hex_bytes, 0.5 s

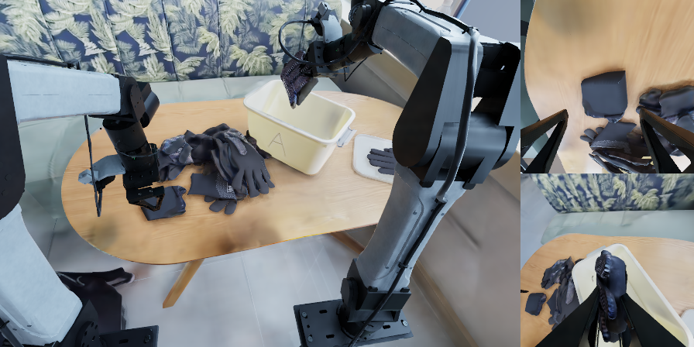R 134 291 615, -47 65 59, 86 17 49, 21. L -206 476 369, 5 100 1, -35 0 94, 98. Camera 544, 6 74 67, 100 -8 0

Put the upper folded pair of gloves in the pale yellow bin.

6809089937FD542501FFF7FE80B7FA80480A7F7000
